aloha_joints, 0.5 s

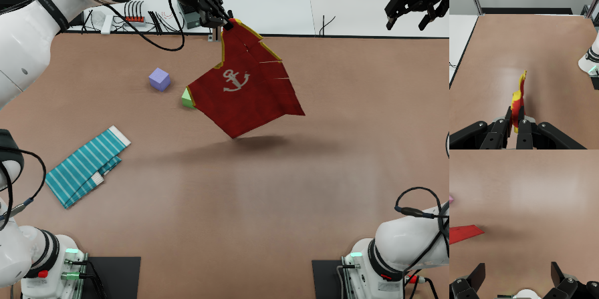R joints 2 3 -2 -79 3 78 -2, 539 -510 498, -8 4 -100, 5 -100 -4, 89. L joints -52 12 13 -75 -34 112 55, 478 -28 564, 1 -65 -76, -100 -1 0, 12. Camera -147 -15 1145, 44 -1 -90, 1 -100 2
[-0.912, 0.209, 0.231, -1.305, -0.598, 1.950, 0.954, 0.13, 0.029, 0.060, -0.039, -1.382, 0.051, 1.364, -0.039, 1.00]

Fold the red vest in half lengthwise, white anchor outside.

[-0.915, 0.199, 0.230, -1.323, -0.596, 1.958, 0.953, 0.00, 0.029, 0.060, -0.039, -1.382, 0.051, 1.364, -0.039, 1.00]
